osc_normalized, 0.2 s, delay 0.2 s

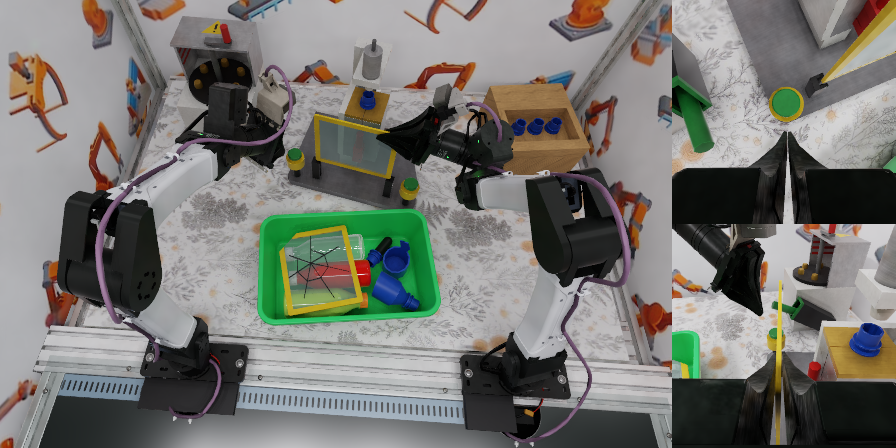R 407 -39 226, 24 96 17, 97 -24 1, 4. L 419 173 150, 65 -48 -59, -59 -81 1, 0. Camera -131 35 850, 47 1 -88, 5 -100 1

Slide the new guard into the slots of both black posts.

[0.002, -0.001, -0.023, -0.007, 0.028, -0.001, 1.00, 0.000, 0.000, 0.000, 0.000, 0.000, 0.000, 1.00]
